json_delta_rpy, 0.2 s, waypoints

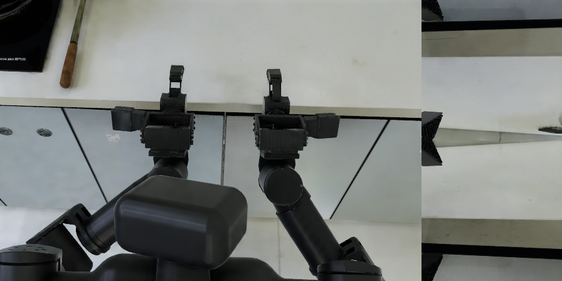R 571 -152 345, 84 1 -54, -54 -1 -84, 82. L 570 67 346, 85 0 -53, 53 0 85, 82. Camera -124 -40 1323, 49 2 -87, 5 -100 0

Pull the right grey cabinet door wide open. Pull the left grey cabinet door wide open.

{"right": {"position": {"x": -33.4, "y": -5.2, "z": -10.7}, "rotation": {"roll": 0.1, "pitch": 6.4, "yaw": 3.0}}, "left": {"position": {"x": -38.4, "y": 2.1, "z": -13.8}, "rotation": {"roll": -0.4, "pitch": 8.0, "yaw": -3.7}}}
